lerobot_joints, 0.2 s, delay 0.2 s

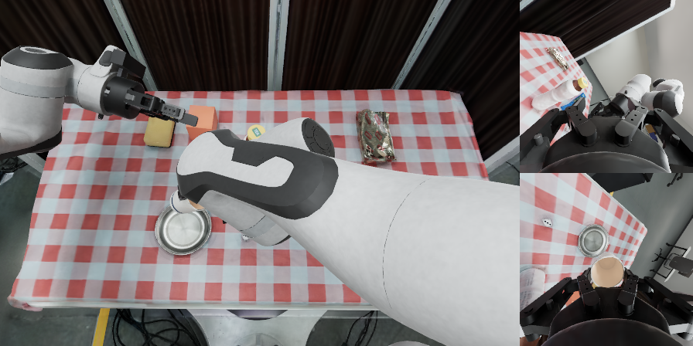R joints -77 10 113 -146 63 159 95, 397 91 195, 8 62 -78, -34 75 57, 60. L joints 18 27 -7 -108 -64 74 29, 515 106 290, -30 -95 -5, -41 8 91, 85. Camera 136 -34 858, 42 0 -91, 0 -100 0
{"right_j1.pos": -76.6, "right_j2.pos": 9.6, "right_j3.pos": 113.4, "right_j4.pos": -146.0, "right_j5.pos": 62.7, "right_j6.pos": 158.5, "right_j7.pos": 95.4, "right_grip.pos": 71, "left_j1.pos": 18.2, "left_j2.pos": 27.3, "left_j3.pos": -7.3, "left_j4.pos": -107.9, "left_j5.pos": -64.1, "left_j6.pos": 74.0, "left_j7.pos": 28.5, "left_grip.pos": 100}

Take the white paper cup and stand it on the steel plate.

{"right_j1.pos": -73.5, "right_j2.pos": -18.7, "right_j3.pos": 118.0, "right_j4.pos": -132.7, "right_j5.pos": 42.4, "right_j6.pos": 143.5, "right_j7.pos": 128.1, "right_grip.pos": 71, "left_j1.pos": 18.2, "left_j2.pos": 27.3, "left_j3.pos": -7.3, "left_j4.pos": -107.9, "left_j5.pos": -64.0, "left_j6.pos": 73.9, "left_j7.pos": 28.4, "left_grip.pos": 100}
